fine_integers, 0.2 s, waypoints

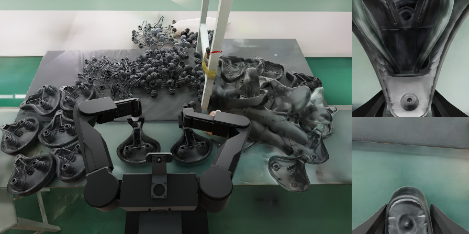R 452 -133 45, 6 0 -100, 8 -100 1, 51. L 454 169 50, -35 -1 -94, -9 100 3, 50. Camera -151 -47 1166, 51 -2 -86, -1 -100 1
45237,-13304,4507,31334,1191,893,5113,45412,16921,5048,1359,-27834,-168,5001

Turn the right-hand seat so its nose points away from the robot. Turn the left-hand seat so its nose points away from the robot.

45363,-14134,4619,31494,-144,907,3483,45170,15043,4795,267,-27833,-104,3473
